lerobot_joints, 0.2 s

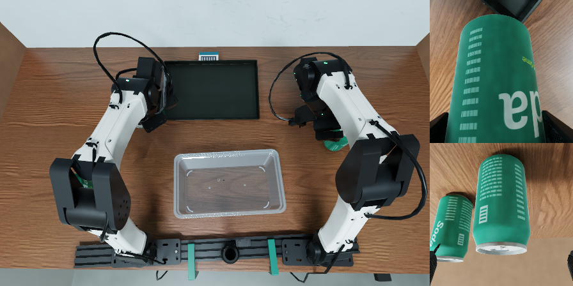R joints 7 117 98 -83 37 -72, 357 -311 144, -9 -61 -79, 99 -14 0, 100. L joints -9 107 85 -55 -19 48, 401 260 127, 25 29 -92, -74 -56 -38, 66. Camera 49 34 808, 35 1 -94, 0 -100 -2
{"right_j1.pos": 7.3, "right_j2.pos": 116.6, "right_j3.pos": 97.9, "right_j4.pos": -82.7, "right_j5.pos": 37.1, "right_j6.pos": -71.9, "right_grip.pos": 99, "left_j1.pos": -8.7, "left_j2.pos": 107.1, "left_j3.pos": 84.7, "left_j4.pos": -55.0, "left_j5.pos": -18.7, "left_j6.pos": 48.4, "left_grip.pos": 66}

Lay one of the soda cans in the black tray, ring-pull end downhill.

{"right_j1.pos": 7.3, "right_j2.pos": 116.6, "right_j3.pos": 97.9, "right_j4.pos": -82.7, "right_j5.pos": 37.1, "right_j6.pos": -71.9, "right_grip.pos": 100, "left_j1.pos": -11.4, "left_j2.pos": 107.3, "left_j3.pos": 83.9, "left_j4.pos": -42.3, "left_j5.pos": -9.3, "left_j6.pos": 29.7, "left_grip.pos": 61}
